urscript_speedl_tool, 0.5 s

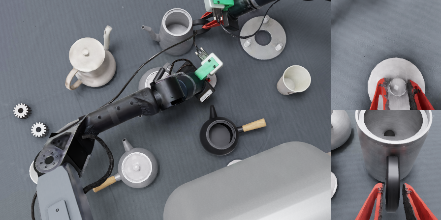R 108 826 398, -72 69 -9, -14 -2 99, 18. L 111 887 259, 47 79 40, 64 0 -76, 20. Camera 919, 0 98 18, 100 0 0

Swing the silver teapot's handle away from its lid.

speedl(in_tool([-0.004, -0.003, 0.004, 0.00, 0.00, 0.00]), a=5) # right
rq_move(151) # right
speedl(in_tool([0.001, -0.002, 0.000, 0.01, 0.00, -0.01]), a=5) # left
rq_move(152) # left
